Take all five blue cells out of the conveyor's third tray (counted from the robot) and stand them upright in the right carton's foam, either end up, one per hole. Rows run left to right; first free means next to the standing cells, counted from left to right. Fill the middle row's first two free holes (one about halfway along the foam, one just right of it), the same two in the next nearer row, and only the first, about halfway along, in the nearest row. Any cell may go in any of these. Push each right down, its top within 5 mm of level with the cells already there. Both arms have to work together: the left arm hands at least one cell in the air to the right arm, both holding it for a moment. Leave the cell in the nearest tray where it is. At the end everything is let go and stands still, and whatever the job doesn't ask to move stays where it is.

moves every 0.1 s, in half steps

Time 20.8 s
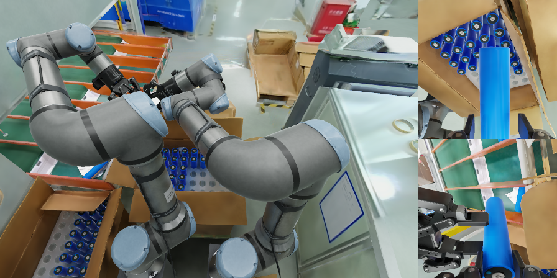C551 R441649412418556492556578472035 L433654416557578472544500590051

R520484489 L443476538508512504500
R532476483499500498490 L426496557513522506500
R547492465492502490490 L404534584521538512500
R559510450488506483490 L384566607529552516500
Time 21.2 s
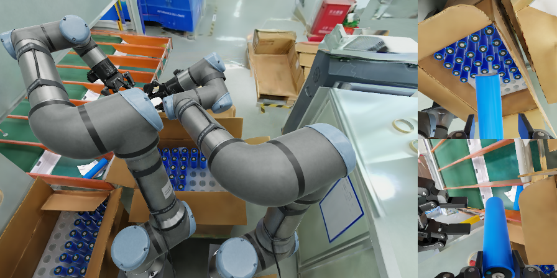C551 R444647410419557492557577471035 L425653422553580471551497586051

R573538430480510473490 L371590624534562518500
R585560416475512464490 L364604635537568521500
R594578404471516459490 L359612639537572521500
R600588396470516455490 L358618640539572522500
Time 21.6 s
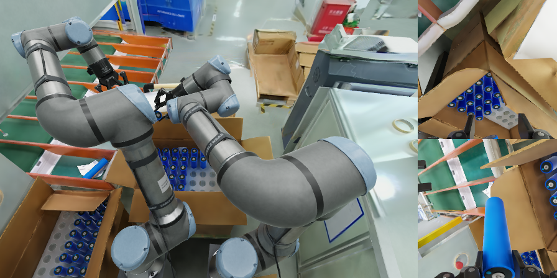C551 R455655399428569489566563459035 L407666440536589472576490565051

R600592392469518453490 L357624638537572521500
R602594389467518452490 L356628636537572521500
R603596388467518452490 L357632631537572521500
R603596388467518452490 L356636628537572521500
